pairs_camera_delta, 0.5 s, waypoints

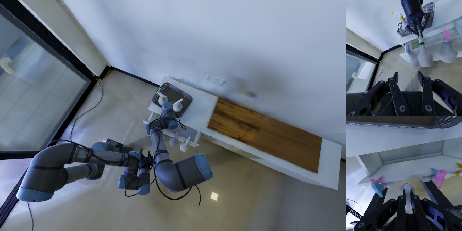R -87 108 1160, -14 56 81, 85 49 -19, 15. L -225 285 1033, -13 -57 81, 82 40 41, 60. Camera 1640, 0 -26 -96

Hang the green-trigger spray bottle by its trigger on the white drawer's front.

R: position x=+14 y=-7 z=+15 rotation rx=+4.6 ry=-3.6 rz=-7.7 grip=-15 | L: position x=+0 y=+0 z=+0 rotation rx=+0.0 ry=+0.0 rz=+0.0 grip=-1
